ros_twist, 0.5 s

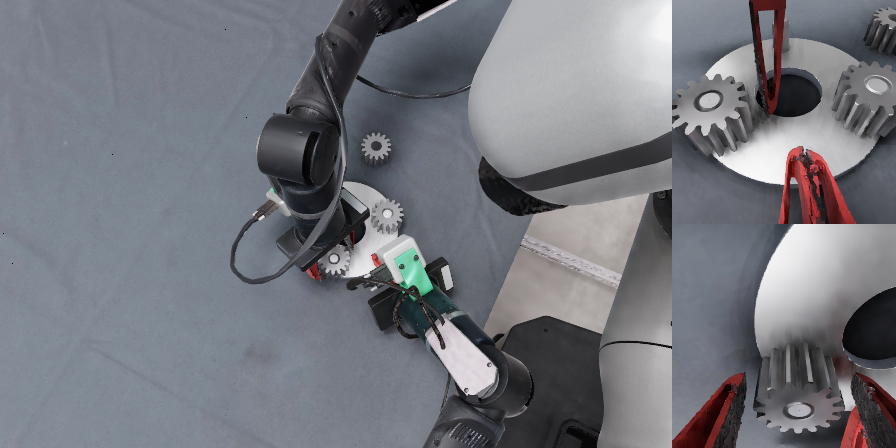R 291 -6 31, -21 8 -97, -36 -93 0, 57. L 238 -34 17, 74 -46 -49, -52 -85 0, 0. Camera 179 217 814, 16 -32 -93, -90 -44 0

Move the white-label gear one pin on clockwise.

right_twist: {linear: {x: 0.001, y: 0.003, z: 0.011}, angular: {x: 0.01, y: 0.00, z: 0.00}}
right_gripper: {position: 0.028}
left_twist: {linear: {x: 0.001, y: 0.000, z: -0.013}, angular: {x: 0.02, y: 0.02, z: 0.01}}
left_gripper: {position: 0.000}
